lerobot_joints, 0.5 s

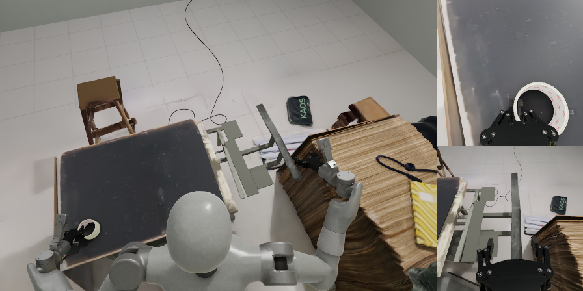R joints 1 46 34 -105 9 59 63, 463 -434 283, 77 29 -56, 36 -93 1, 71. L joints 51 34 -52 -87 -26 18 -47, 204 608 35, 70 0 -71, 0 -100 0, 8. Camera -98 -23 1304, 52 -2 -86, -1 -100 2
{"right_j1.pos": 0.7, "right_j2.pos": 46.5, "right_j3.pos": 34.2, "right_j4.pos": -104.9, "right_j5.pos": 9.1, "right_j6.pos": 59.0, "right_j7.pos": 63.4, "right_grip.pos": 100, "left_j1.pos": 51.2, "left_j2.pos": 33.7, "left_j3.pos": -52.0, "left_j4.pos": -86.9, "left_j5.pos": -26.3, "left_j6.pos": 18.5, "left_j7.pos": -47.5, "left_grip.pos": 12}

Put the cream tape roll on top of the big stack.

{"right_j1.pos": 0.7, "right_j2.pos": 46.5, "right_j3.pos": 34.2, "right_j4.pos": -104.9, "right_j5.pos": 9.1, "right_j6.pos": 59.0, "right_j7.pos": 63.4, "right_grip.pos": 100, "left_j1.pos": 54.7, "left_j2.pos": 32.7, "left_j3.pos": -56.4, "left_j4.pos": -96.8, "left_j5.pos": -27.8, "left_j6.pos": 24.7, "left_j7.pos": -47.7, "left_grip.pos": 0}
